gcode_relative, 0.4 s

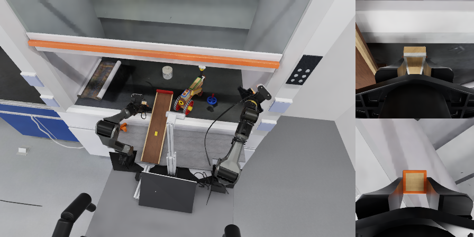R 261 -349 389, 92 -17 -34, 34 78 53, 31. L 325 280 47, 65 4 -76, -5 100 0, 31. Camera -461 -101 1108, 57 10 -82, 17 -98 1

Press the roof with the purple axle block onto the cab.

T1 G91 G1 X0.0 Y0.0 Z0.0 A0.0 B0.0 C0.0 S15.3
T2 G91 G1 X-14.6 Y5.5 Z-22.2 A0.9 B4.7 C1.2 S16.0
